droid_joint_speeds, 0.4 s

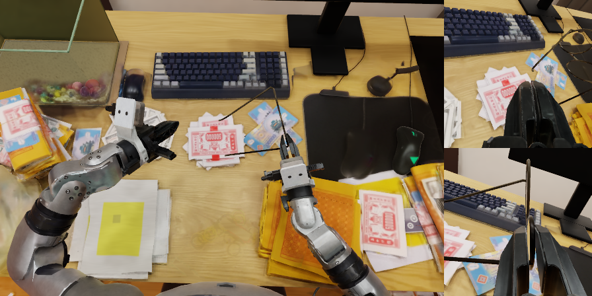R joints -12 -41 26 -25 25 12 -28, 339 -127 135, 98 19 0, 18 -94 29, 6. L joints -39 67 -11 -17 -112 44 23, 341 107 184, 71 -56 -42, -41 -82 40, 0. Camera 80 0 701, 38 1 -92, 4 -100 0

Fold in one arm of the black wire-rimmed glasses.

[-0.05, 0.11, 0.04, 0.24, -0.15, -0.30, 0.03, 1.00, -0.11, -0.38, -0.02, 0.06, 0.12, 0.04, 0.22, 1.00]
